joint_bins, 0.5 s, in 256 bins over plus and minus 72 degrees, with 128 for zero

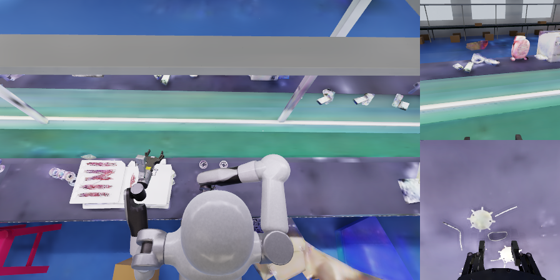R joints 96 8 -123 -99 5 9 57, 289 18 35, 1 -1 -100, 14 99 -1, 41. L joints 14 19 -20 -125 -20 41 -16, 467 321 228, 95 -13 -28, -13 -99 0, 69. Camera 54 23 1224, 45 -2 -89, 0 -100 2

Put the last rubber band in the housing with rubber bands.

121 128 128 132 123 128 128 153 128 128 128 128 128 128 128 255
